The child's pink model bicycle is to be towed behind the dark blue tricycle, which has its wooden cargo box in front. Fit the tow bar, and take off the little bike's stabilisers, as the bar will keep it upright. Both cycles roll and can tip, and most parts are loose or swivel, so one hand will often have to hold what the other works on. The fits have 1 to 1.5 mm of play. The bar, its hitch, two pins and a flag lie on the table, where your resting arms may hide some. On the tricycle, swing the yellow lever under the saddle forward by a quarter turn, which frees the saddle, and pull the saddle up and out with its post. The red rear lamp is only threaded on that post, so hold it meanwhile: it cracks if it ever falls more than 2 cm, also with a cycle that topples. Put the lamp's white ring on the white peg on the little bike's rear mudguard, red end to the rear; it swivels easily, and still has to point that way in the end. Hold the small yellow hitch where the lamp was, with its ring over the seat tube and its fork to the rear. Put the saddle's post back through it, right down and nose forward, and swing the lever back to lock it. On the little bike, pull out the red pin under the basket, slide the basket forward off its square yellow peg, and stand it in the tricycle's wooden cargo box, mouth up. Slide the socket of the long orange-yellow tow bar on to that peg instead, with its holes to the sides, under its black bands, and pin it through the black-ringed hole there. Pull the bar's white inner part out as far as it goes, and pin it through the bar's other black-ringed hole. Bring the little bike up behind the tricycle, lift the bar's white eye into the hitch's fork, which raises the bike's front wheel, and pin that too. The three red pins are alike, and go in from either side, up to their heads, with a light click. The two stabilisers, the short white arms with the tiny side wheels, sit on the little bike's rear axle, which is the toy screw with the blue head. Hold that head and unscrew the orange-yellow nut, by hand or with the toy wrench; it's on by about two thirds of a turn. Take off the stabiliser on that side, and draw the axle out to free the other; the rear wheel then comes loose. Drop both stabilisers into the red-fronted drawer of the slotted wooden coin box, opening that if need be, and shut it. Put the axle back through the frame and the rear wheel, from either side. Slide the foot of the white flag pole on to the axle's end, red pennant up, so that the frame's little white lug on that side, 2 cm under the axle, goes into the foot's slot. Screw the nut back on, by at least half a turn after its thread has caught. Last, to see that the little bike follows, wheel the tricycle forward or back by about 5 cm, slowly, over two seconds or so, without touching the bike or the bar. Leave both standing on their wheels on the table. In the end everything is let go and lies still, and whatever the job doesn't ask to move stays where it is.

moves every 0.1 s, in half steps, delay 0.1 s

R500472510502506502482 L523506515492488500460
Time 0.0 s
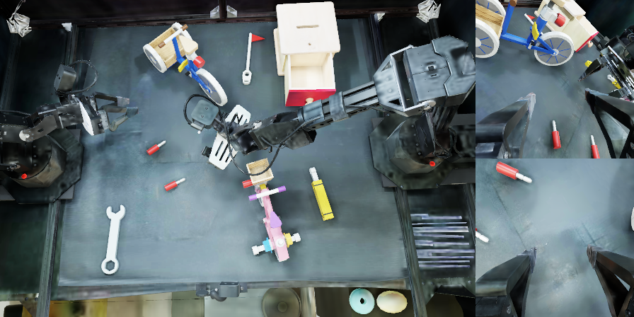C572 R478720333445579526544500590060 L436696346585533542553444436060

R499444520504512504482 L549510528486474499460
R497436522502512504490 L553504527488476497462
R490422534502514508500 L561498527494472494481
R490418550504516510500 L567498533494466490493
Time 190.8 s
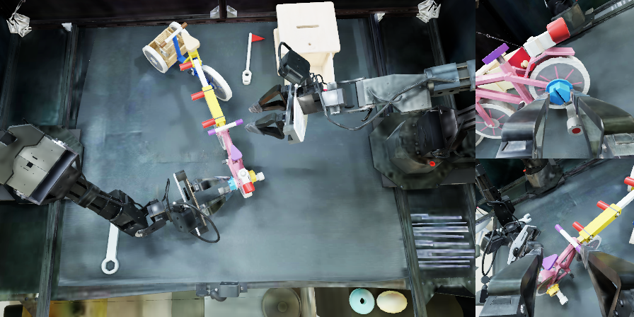C572 R502674325409541499516536592044 L493711302592503539533548419023

R550572462503470526500 L502488500
R544580464509470522500 L502490498
R538590468509472518500 L502492500
R529578477505480512500 L500494498
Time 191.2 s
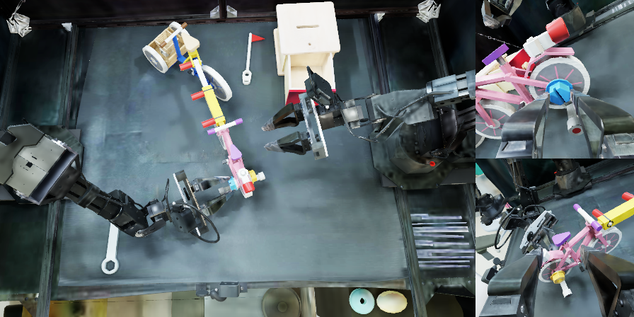C572 R510682318404523482491534594044 L494710302592502539533548419023

R521580479500484510500
R517588477498484508500
R517592479496484506500
R515576487496490504500
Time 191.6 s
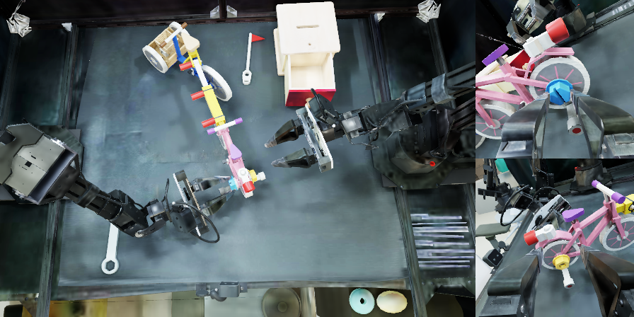C572 R512693312406514470475529593044 L494710302592501539534547419023

R506564494494494506500
R502560494494496506500
R498552498494498506500
R496542500494498506500
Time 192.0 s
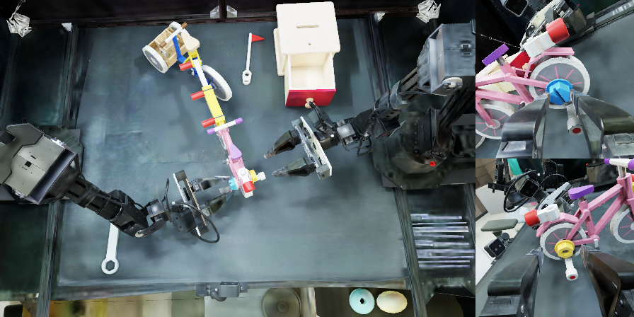C572 R513702310407507465468528590044 L494710302592501539534547418023

R496538502496498504500
R498534502496500502500
R498530504496502500500
R498530502496500500500
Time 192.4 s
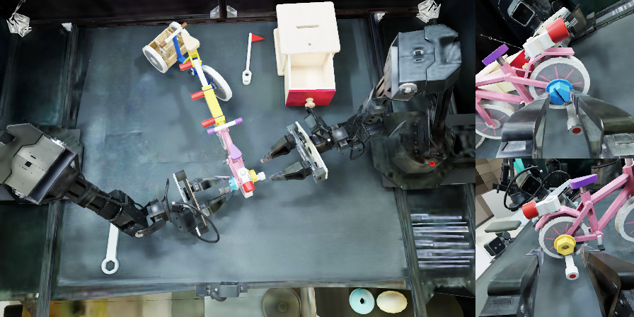C572 R511706309407502462464528589044 L494710302592501539534547418023

R498530500498500502500
R502528500
R504522502
R506518502
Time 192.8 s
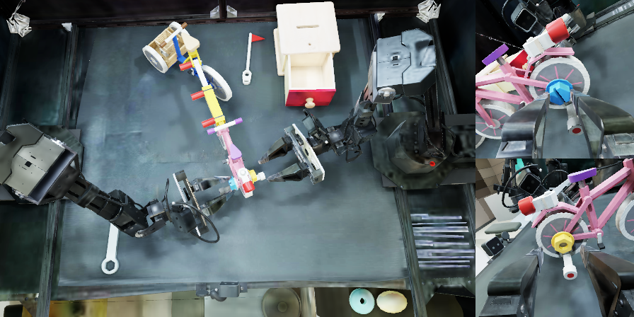C572 R510708309408499462463528589044 L494710302592501539534547418023

R506516500
R508516502
R506516502
R506512502
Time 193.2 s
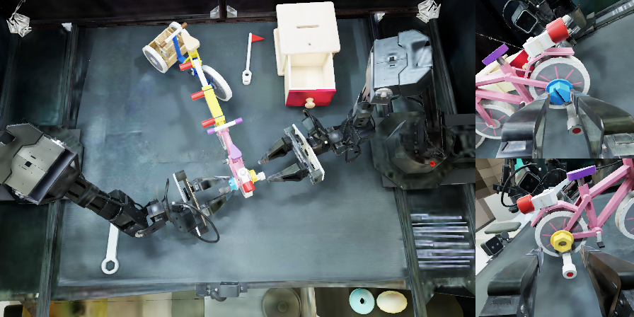C572 R510709309408499462463528589044 L494710302592501539534547418023

R504508500
R504504500
R504504500
R504502500
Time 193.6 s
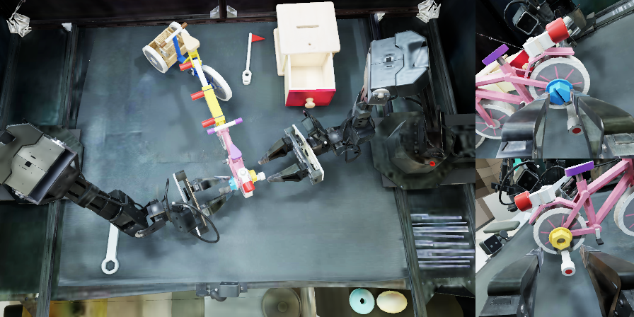C572 R510710309407500462464528589044 L494710302592501539534547418023

R504502498
R504502500
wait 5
R488502497498500500500
R482504493
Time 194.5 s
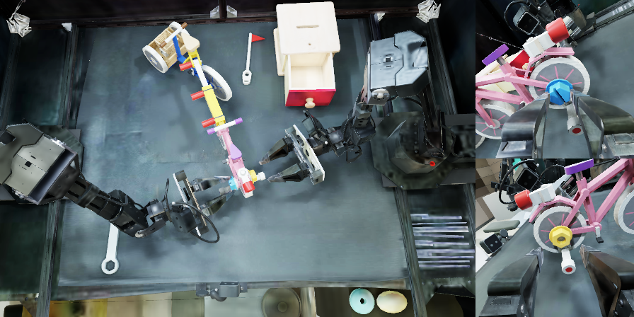C572 R511710309407501462464529589044 L494710302592501539534547418023

R476506491496498500500
R478502495
R480502497
R480500495
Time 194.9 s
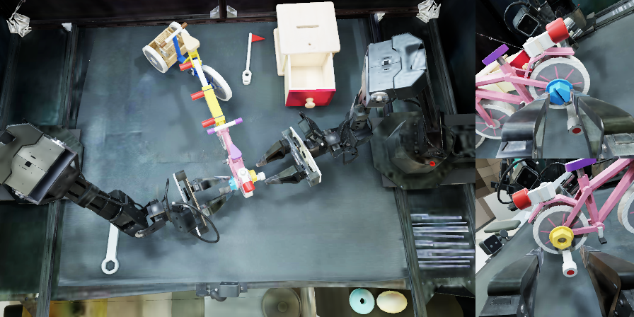C572 R509711308408501462464530588044 L494710302592501539534547418023

R476500493
R476500491
R478498495
R482498497
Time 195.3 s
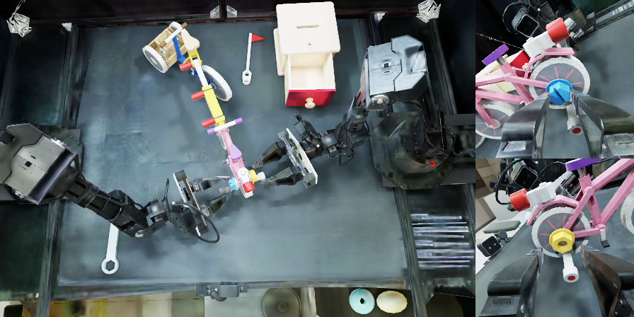C572 R507711307408501462464530588044 L494710302592501539534547418023

R486498499
R488496499
R490496500
R490496502
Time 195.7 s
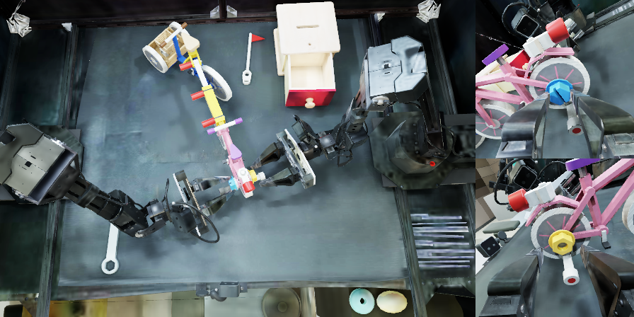C572 R506711306408501462464530588044 L494710302592501539534547418023

R492496502
R492498502
R496498500
hold
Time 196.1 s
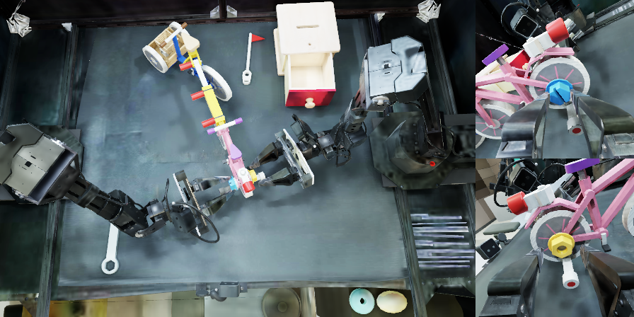C572 R505711306408500462464530588044 L494710302592501539534547418023

hold
hold
R500502498500500500460
R500502498500500500460
R500500500500500500470
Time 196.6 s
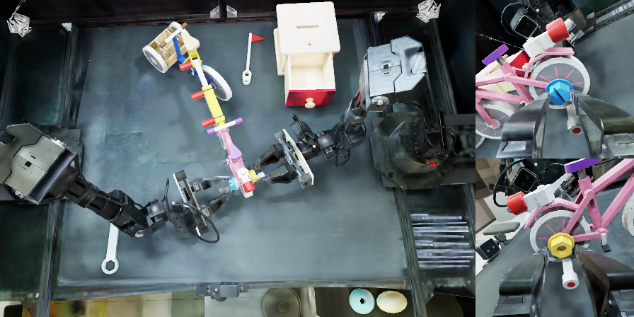C572 R505711306408500462464530588026 L494710302592501539534547418023

R500500502500500500479
R500500500500500500479
R500500502500500500479
R500500500541500518490
R500500500584500536490
R500500500608500545490
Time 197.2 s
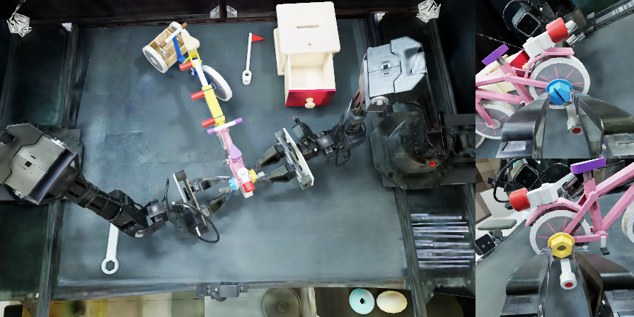C572 R505711307408500462462514592022 L494710302592501539534547418023

R502500500612500547490
R502500500569500529490
R502498502527502511490
hold
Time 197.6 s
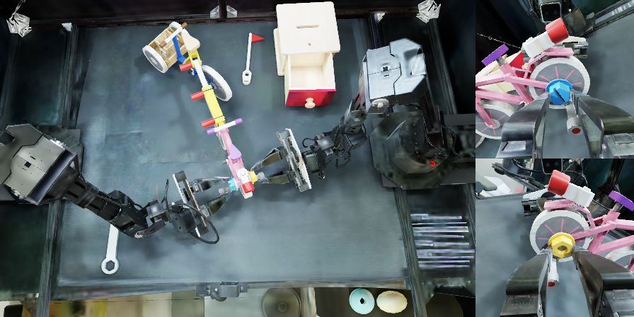C572 R505711306408500461465455582022 L494710301592501539533547418023

hold
R502500502500500500524
R502500502500500500524
R502500504500502500519
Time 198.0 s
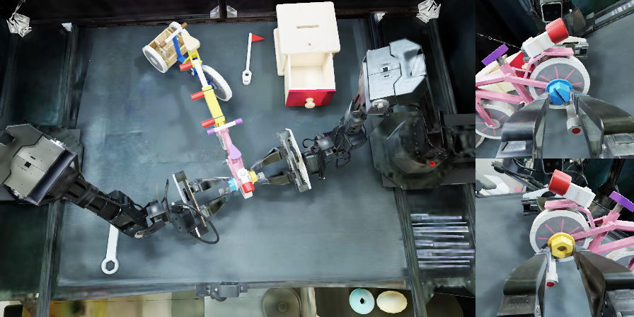C572 R504711306408500462466454582034 L494710301592501539533547418023

hold
hold
hold
hold
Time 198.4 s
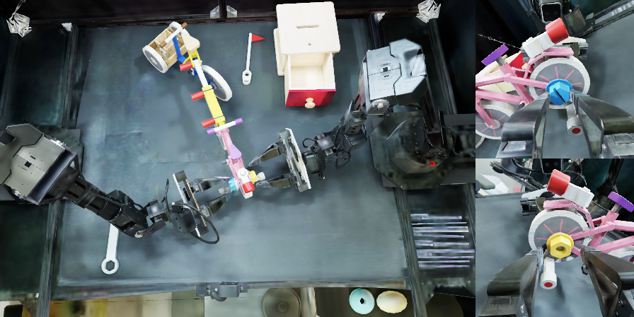C572 R504711307407500462467454582044 L494710301592501538533547418023

R502500500465500484500
R502500500427500469500
R502500500406500460500
R500500504402500457500
R500498506400502457500
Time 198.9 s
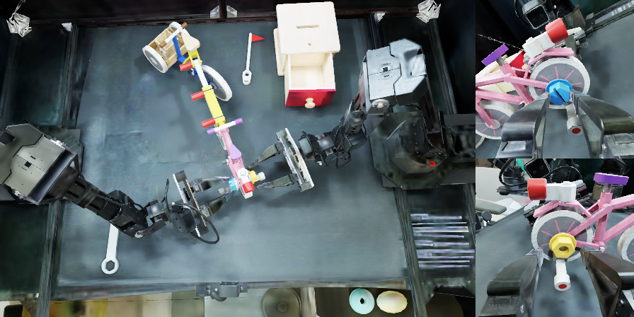C572 R505711306408500461461501592044 L494710301592501538533547418023

R498498506402502457500
R498498506439502473500
R498498504476500489500
R498498506
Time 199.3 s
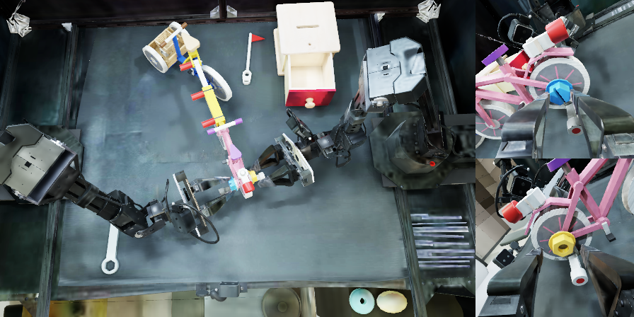C572 R505711306408501461467553579044 L494710301592501538533547418023

R498496506
R496496506
R496494506
R496496506
R498496504
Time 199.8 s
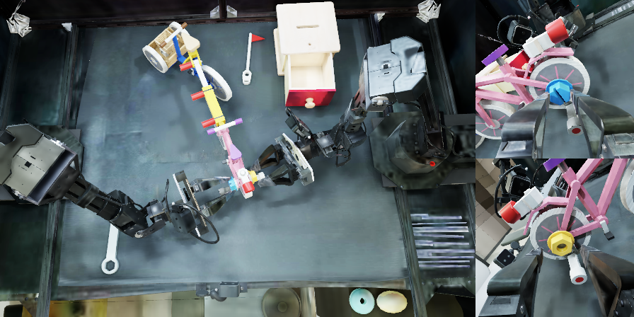C572 R505711306408501461468554578044 L494710301592501538533547418023

hold
hold
hold
hold
R498498500500500502460
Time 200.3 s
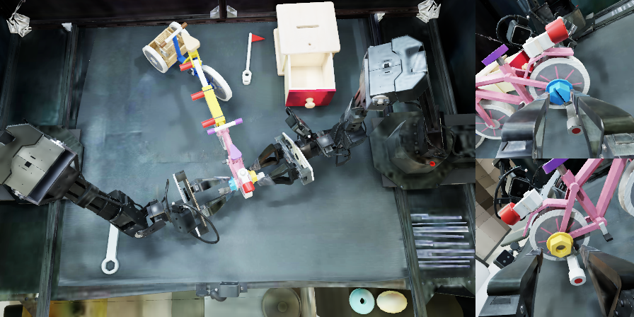C572 R505711306408501462468554578044 L494710301592501538533547418023

R498498500500500502460
R498500500500500502470
R500502500500500500479
R500502500500500500479
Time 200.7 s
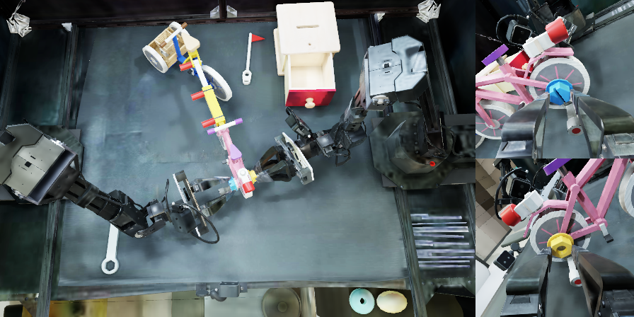C572 R505711306408500462468554578022 L494710301592501539533547418023

R500502498500500500479
R500502500537500516490
R500500500573500531490
R500500498594500540490
R502500496598500543490
R502500498598500543490
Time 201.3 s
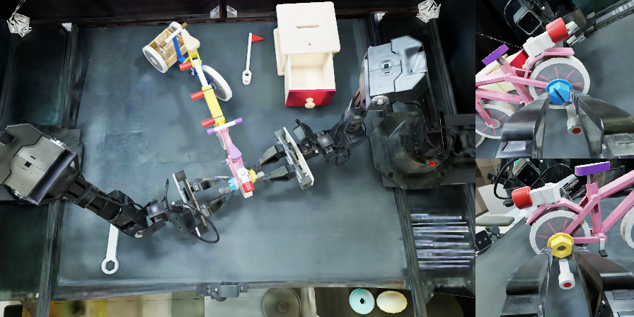C572 R505711307408500461462507592022 L494710301592502539534547418023

R502502498598500543490
R502502498561500525490
R502502498524500509490
hold
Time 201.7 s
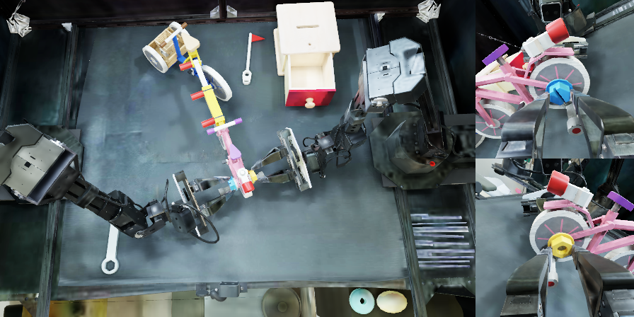C572 R505711307408500461466454582022 L494710301592501539534547418024

R502504498
R502504498500500498524
R502502498500502498524
R502502498500500498520
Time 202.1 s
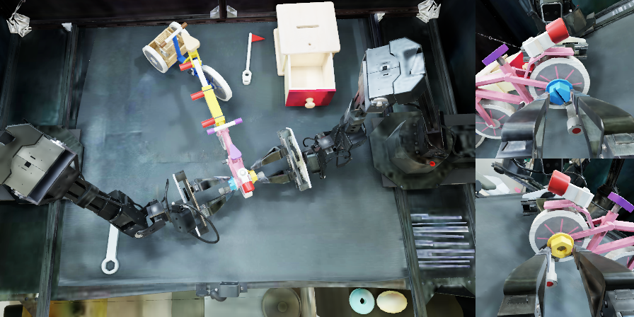C572 R505711307408500462466453582033 L494710301592501539534547418024

R504502496
R504502494
R502500496
R502502496
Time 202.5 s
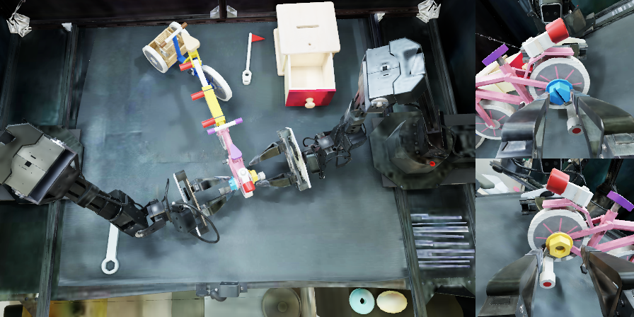C572 R504711307407500462467453582045 L494710301592501539533547418024

R502500498463500484500
R502498498425500468500
R502498500406500460500
R500498502402502459500
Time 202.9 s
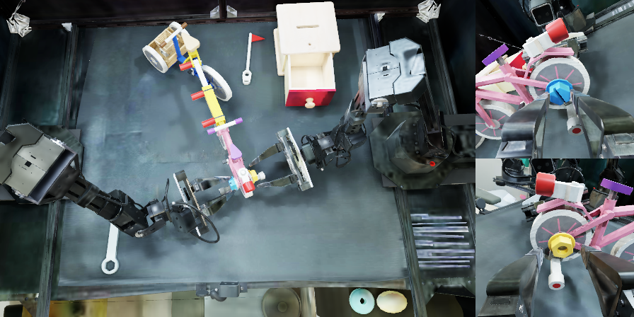C572 R505711306408500461462484591045 L494710302592501539533547418024

R500498506402502457500
R498498508404502457500
R498500508441502473500
R498500510476504491500
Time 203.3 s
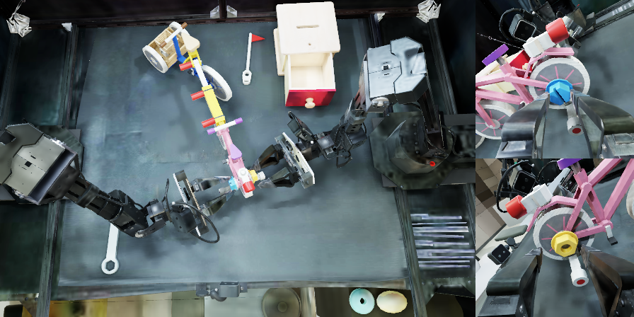C572 R505711305408501461466548581045 L494710302592501539534547418024

R496498510
R498496508
R498500508
R498500506
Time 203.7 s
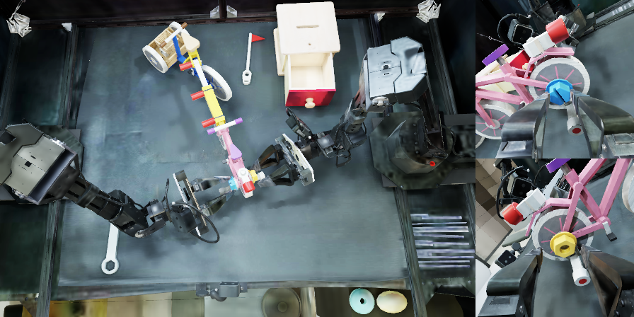C572 R505711306408500461468554578045 L494710302592501539534547418024

R498500506
R498500506
R498502506
R498502504
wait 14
R500500500500498500460
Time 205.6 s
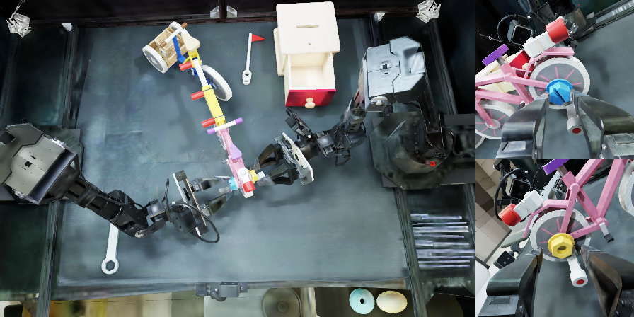C572 R505711306407500462468554578045 L494710302592501539534547418024

R500500500500500500460
R500500500502500500469
R502500498500500500479
R502502496500498498479
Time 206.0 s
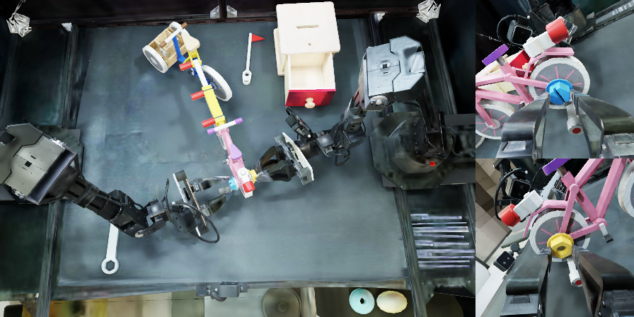C572 R505711307408500462468554578022 L494710302592501539534547418024

R502500498500500500479
R502500498537500516490
R502498498573500531490
R502500498594500538490
R504500498598500541490
R502498500598500541490
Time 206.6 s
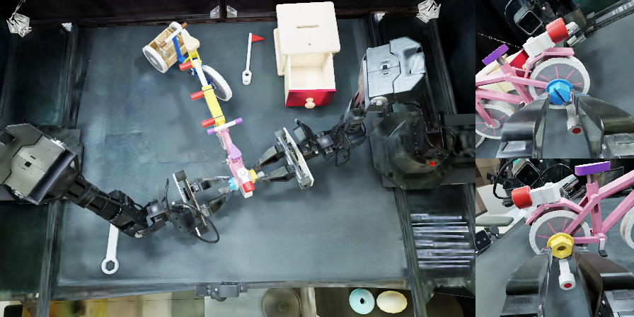C572 R505711307408500462462507592022 L494710301592502539534547418024

R502498500598500541490
R502498500561500525490
R502498500524500509490
hold
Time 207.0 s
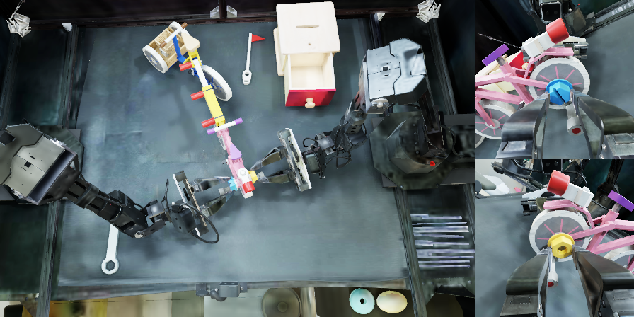C572 R505711307408500462466454582022 L494710301592502539534547418024

hold
R502500500498500500524
R502500498498500500524
R502498500498500500519
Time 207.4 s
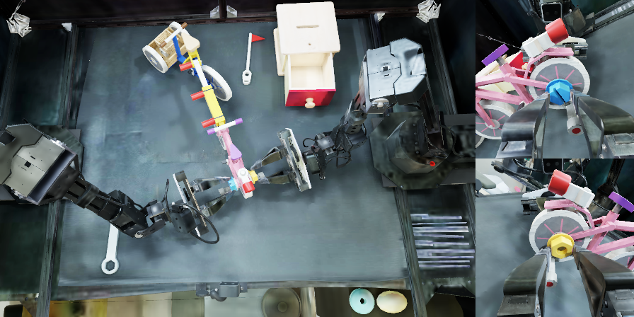C572 R505711307408500462466453582034 L494710301592501538533547418024

hold
hold
hold
hold
R502500500463500484500
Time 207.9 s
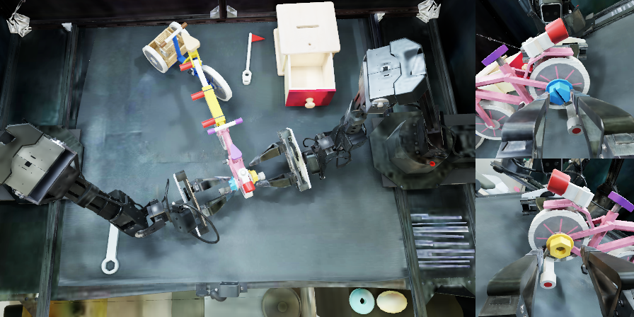C572 R505711307408500462466453582044 L494710301592501538533547418024

R500500498425500468500
R502502500406500460500
R500500504404502459500
R498500506404502457500
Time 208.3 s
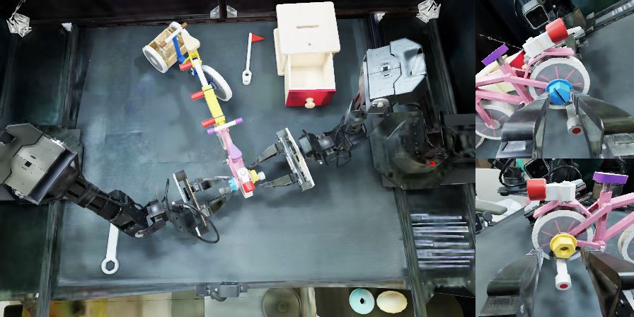C572 R505711306408500461461502592044 L494710301592501539533547418024

R498500506404502457500
R498500506441502475500
R496496506478502493500
R498498504
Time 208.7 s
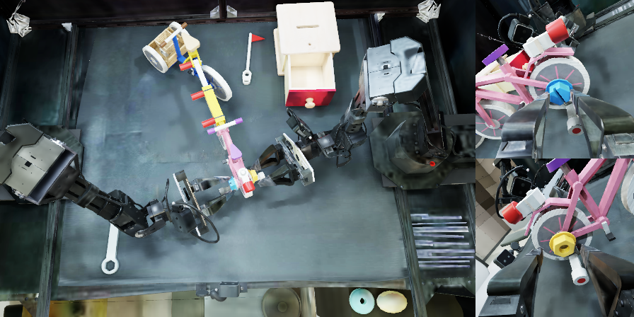C572 R505711306408500462468553578044 L494710301592501539534547418024

R496500506
R496500506
R498500506
R498500504
R498500504
hold
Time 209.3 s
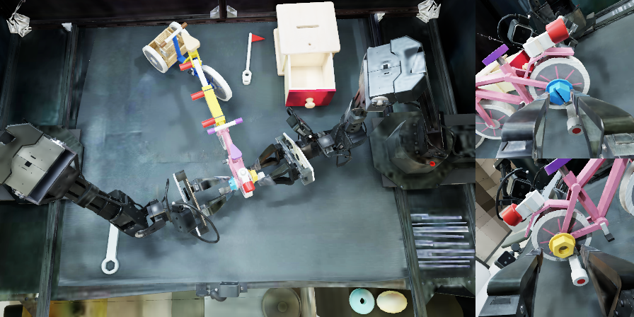C572 R505711306407500462468554578044 L494710301592501539534547418024

hold
hold
hold
hold
R498500498500498500460
